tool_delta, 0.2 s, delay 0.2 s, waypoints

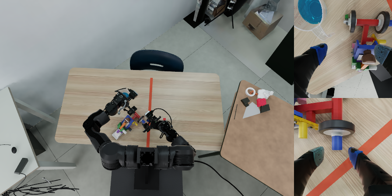R -21 1278 289, -60 74 30, 68 27 67, 40. L -136 1159 370, 7 99 11, 71 3 -70, 78. Camera 1324, -1 94 35, 100 1 0

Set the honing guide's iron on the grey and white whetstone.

R502500508500501497501 L500500500500500501501
